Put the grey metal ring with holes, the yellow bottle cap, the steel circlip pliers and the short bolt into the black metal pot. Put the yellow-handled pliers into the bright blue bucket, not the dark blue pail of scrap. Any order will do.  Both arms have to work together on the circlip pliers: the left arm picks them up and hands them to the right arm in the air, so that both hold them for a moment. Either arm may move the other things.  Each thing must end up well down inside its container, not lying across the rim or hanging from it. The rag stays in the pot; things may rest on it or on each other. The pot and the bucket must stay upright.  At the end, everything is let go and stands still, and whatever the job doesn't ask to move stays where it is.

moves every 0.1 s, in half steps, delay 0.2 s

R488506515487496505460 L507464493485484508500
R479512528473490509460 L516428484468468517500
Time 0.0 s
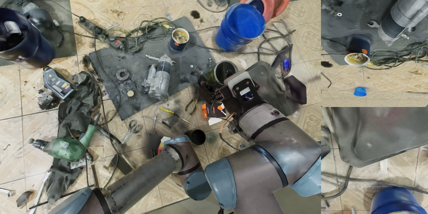C577 R684596331486587547403497477088 L551594298481554582403501477087

R460520538465488510460 L522398480453448527500
R447524544459488510490 L523380476444432536500
R431530543461488508464 L508394485442420538500
R421534540461490504479 L495410493439410540500
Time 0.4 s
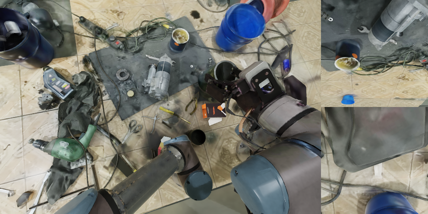C577 R681597334483591539404492475070 L552587297470561573406493467087

R410536534466492502493 L458454512440408530500
R402538531470492501493 L428492528441408520500
R394542527472494497500 L392540546445412502500
R389542524476496497500 L363576559451416489500
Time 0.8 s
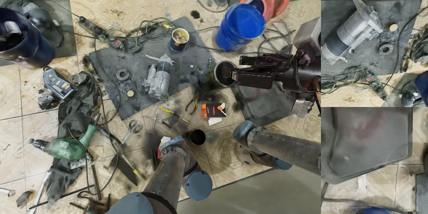C577 R674600338479595525405486473043 L553576296442568545422470445087

R385544522478496496500 L346610568460424476500
R381546519480498496500 L335632574469432466500
R379546517483498494500 L335650576480440462500
R380546515485498494500 L337660577486448458500
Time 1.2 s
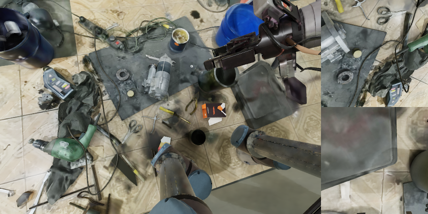C577 R659606341479597512405483472041 L537583302433574502448455428087

R378548513487500494500 L343672575495454457500
R378550511487500494500 L347678576501458458500
R380548509489500495500 L349682574509464457500
R380548509489500495500 L351684572513468457500
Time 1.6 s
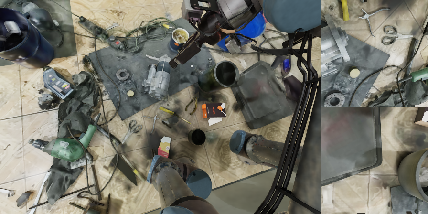C577 R645611343481598505405483473041 L518602311449584482458457420087

R384548507490500495500 L349684570519472458500
R387546506490500495500 L349682570521474458500
R393544504492500495500 L347682570525476458500
R395544505494502495500 L347682570527478459500
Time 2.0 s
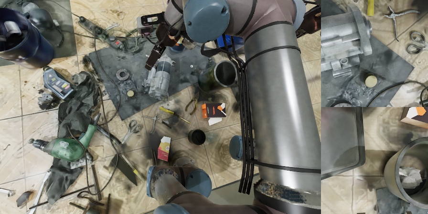C577 R631617344483599501405484474041 L501624320467592480464468412087

R403540503494502495500 L350682568528480461500
R409538504 L350684568528484463500
R419534503 L352682568526486469500
R427530502496500498500 L352682566525488473500
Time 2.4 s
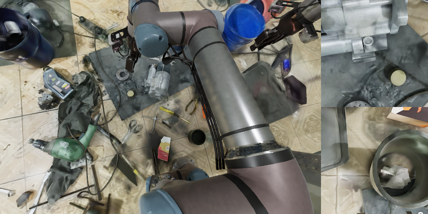C577 R618622345485599498404485475041 L483645329485598488468484407087

R447522502 L388638550518490480500
R466514500 L422594536513494487500
R480508502 L456554519507496493500
R490504503 L477528510
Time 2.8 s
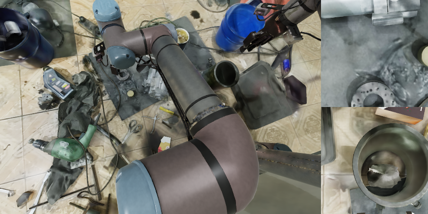C577 R610626345486599496404486475041 L466666336497600497472497404087

R496502502 L489514505
L494506503
L498504502
hold
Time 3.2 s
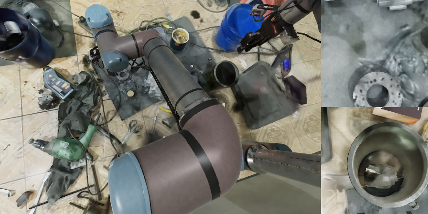C577 R608627345487599496404486475041 L462670338500600499473499404087

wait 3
L502520500
L504540500
L506572499
L510596499
L510602499
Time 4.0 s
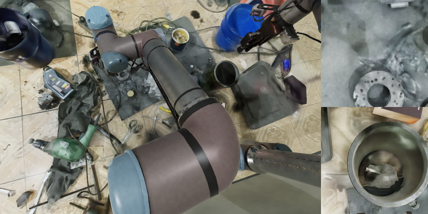C577 R608627345487599496404486475041 L462673338500600500473500404087

L510602499
L508588499
L506574499
L504562498
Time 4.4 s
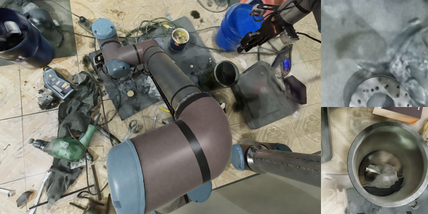C577 R608627345487599496404486475041 L463684338500600500473500404087

L504554498
L502538498
L502526498
L502514500
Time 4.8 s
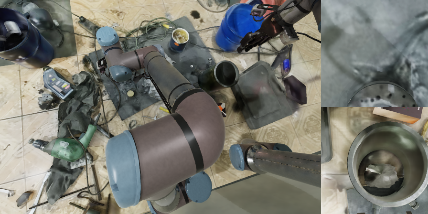C577 R608627345487599496404486475041 L463692338500600500473500404087

L502508500
L502504500
hold
hold
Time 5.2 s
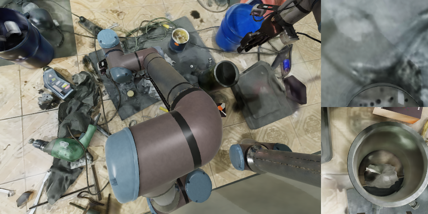C577 R608627345487599496404486475041 L463694338500600500473500404087

hold
L502500498500500500460
L502500498500500500460
L502500498500500500460
hold
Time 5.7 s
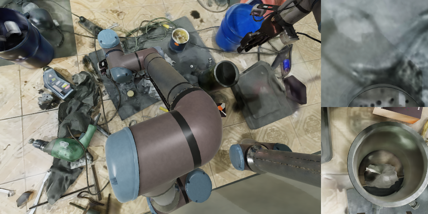C577 R608627345487599496404486475041 L464694338500600499473499404087

L500498500502500500460
L500498500502500500460
L500498500500500500460
L500498500500500500460
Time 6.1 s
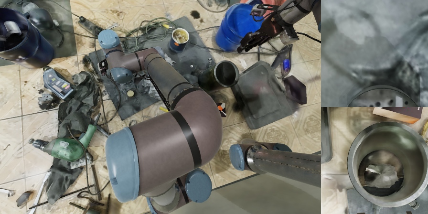C577 R608627345487599496404486475041 L464695338500600500473500404074

R490500499500500504500 L498484500
R478502500499500510500 L498472502
R466502498496500516500 L498444502
R458504497496500520500 L498418504
R450508495493500523500 L514396504500496496490
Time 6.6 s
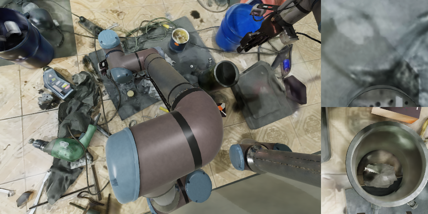C577 R607627345485599496404485475041 L464694338500600499473499404074

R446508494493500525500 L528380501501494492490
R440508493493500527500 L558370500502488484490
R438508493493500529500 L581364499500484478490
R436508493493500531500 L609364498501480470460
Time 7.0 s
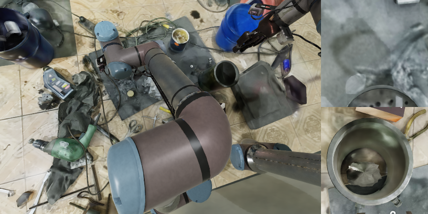C577 R601627345476597494406476475041 L465683338501600499474500403072

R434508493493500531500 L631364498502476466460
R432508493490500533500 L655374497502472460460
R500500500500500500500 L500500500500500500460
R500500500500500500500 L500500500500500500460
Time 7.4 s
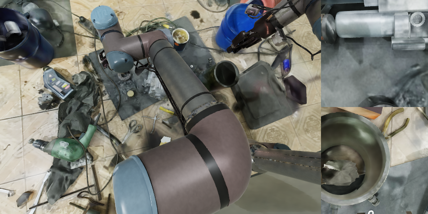C577 R594628344464593491410463476041 L477668338513599500482502402048

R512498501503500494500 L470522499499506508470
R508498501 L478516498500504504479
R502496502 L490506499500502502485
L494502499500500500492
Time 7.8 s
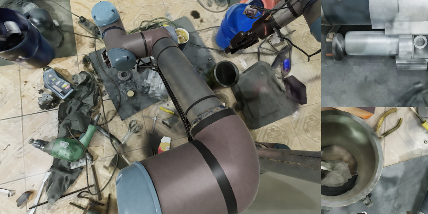C577 R593629343462592490411461477041 L481665338515599501484503401011

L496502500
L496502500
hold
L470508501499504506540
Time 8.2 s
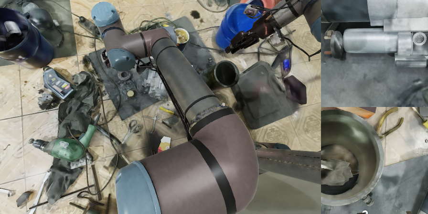C577 R593628344463592491411462476041 L480666338515599501483503401000

L443516504501508512540
L415524505500512518540
L396528509500514522540
L390530508499516524540
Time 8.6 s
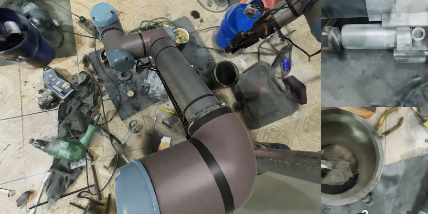C577 R593628344463592491411462476041 L478667338513599500482503402004

L390530508499516524540
L417522507500512518540
L441514506501508512540
L466508502501504508540
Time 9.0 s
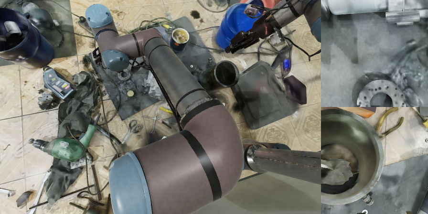C577 R593628344463592491411462476041 L465670339504600500476501403041

L482502502500502504533
L490500501500500502518
L494500501500500502508
L496500502500500500506
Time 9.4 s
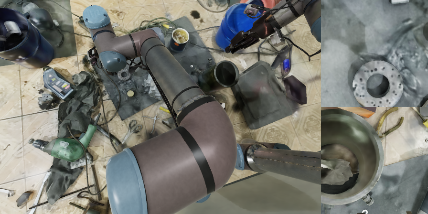C577 R593628344463592491411462476041 L460672339500600500474500404079

hold
hold
hold
hold
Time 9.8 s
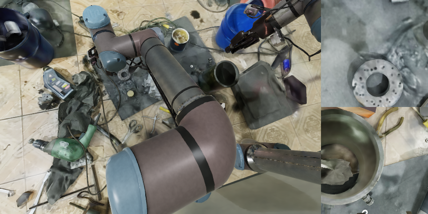C577 R593628344463592491411462476041 L460672339500600500474500404087

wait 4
L506518497
L515538496
L527566495
L537590494
L535596494
L531598493
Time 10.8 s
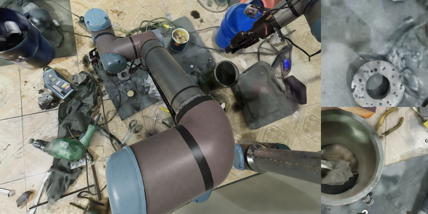C577 R593628344463592491411462476041 L461675339500600500474500404087

L523586494
L517574496
L510562497
L506554499
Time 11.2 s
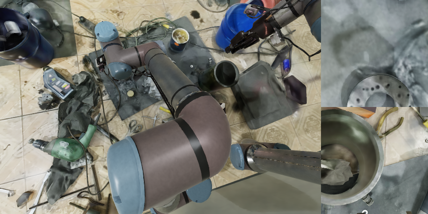C577 R593628344463592491411462476041 L464686338500600500474500404087

L504538498
L504526498
L504514498
L502508498
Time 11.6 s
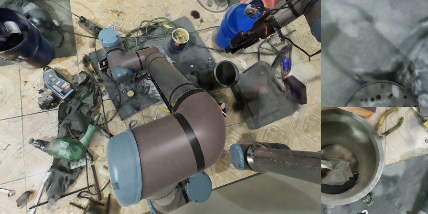C577 R593628344463592491411462476041 L465693338500600500474500404087

L502504500
L502504500
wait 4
L504500500500500500460
L504500498500500500460
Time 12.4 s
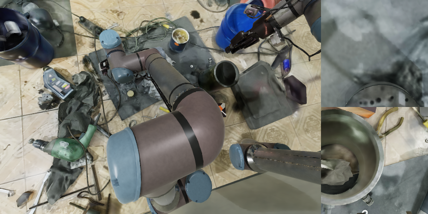C577 R593628344463592491411462476041 L465694338500600500474500404087

L504500498500500500460
hold
L502498498500500500460
L502492498500500500460
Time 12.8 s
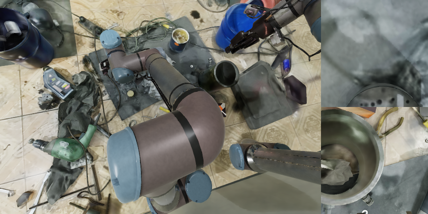C577 R593628344463592491411462476041 L465694338500600500474500404077

L502492498500500500460
L500492498500500500460
L500492500
L500494500
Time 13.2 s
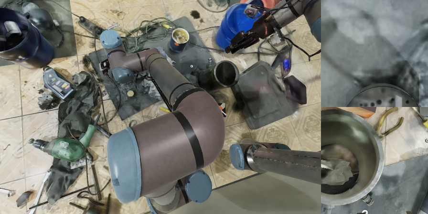C577 R593628344463592491411462476041 L466694338500600500474500404074

L500494500
L500494500
L500494500
L500494500
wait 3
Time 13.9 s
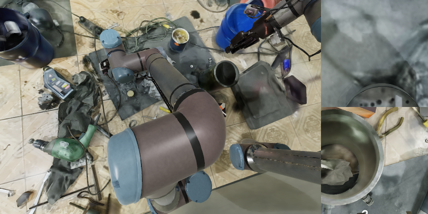C577 R593628344463592491411462476041 L466693338500600500474500404074

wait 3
R494500499498500502500 L498490500
R488502499497500506500 L498476500
R482502498497500510500 L496450502
R476502497497500512500 L496424504
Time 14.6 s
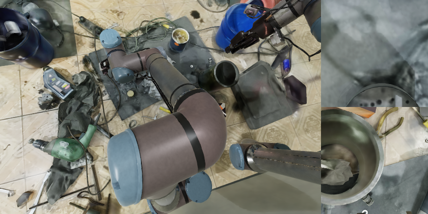C577 R592628344463592491411462476041 L466693338500600500474500404074

R470502497496500514500 L510400505500496498490
R468504495494500515500 L522382504503492494490
R464504494494500517500 L548372505504484486490
R462504494494500517500 L570364506506480483490
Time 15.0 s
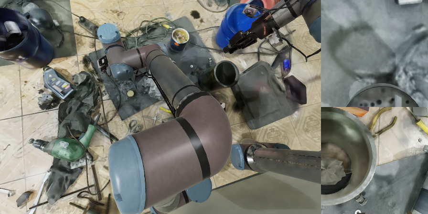C577 R590628344459590490413457477041 L466685338500600499474499403074

R462504496494500519500 L598364505507474475490
R460506496494500519500 L620366503507470471490
R460506496494500519500 L647376502506468466490
R460506496494500519500 L667384500506466462490
